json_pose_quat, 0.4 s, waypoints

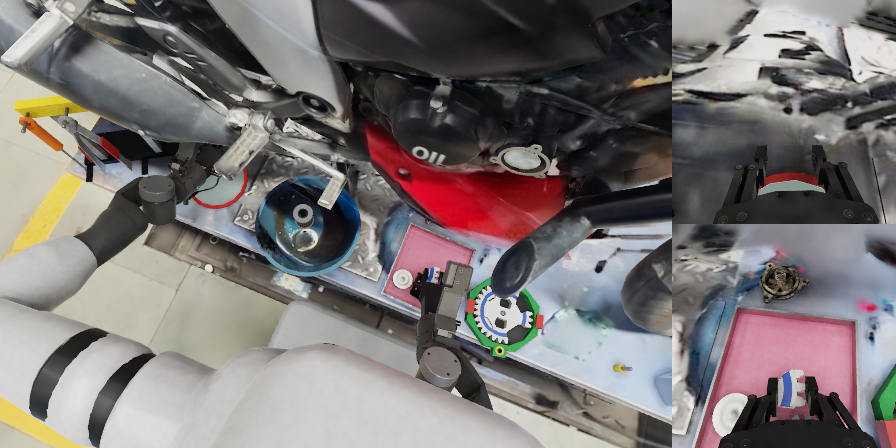R 331 -90 48, 76 11 -64, 14 -99 0, 26. L 442 453 34, 80 1 -59, 0 -100 -1, 42. Camera 106 39 904, 28 12 -95, 38 -92 0
{"right": {"position": [0.331, -0.090, 0.048], "rotation": [0.029, -0.902, -0.063, -0.426], "gripper": 0.026}, "left": {"position": [0.442, 0.453, 0.034], "rotation": [0.005, -0.893, 0.000, -0.450], "gripper": 0.042}}

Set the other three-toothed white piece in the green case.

{"right": {"position": [0.341, -0.224, 0.076], "rotation": [0.127, -0.858, -0.247, -0.432], "gripper": 0.000}, "left": {"gripper": 0.043}}
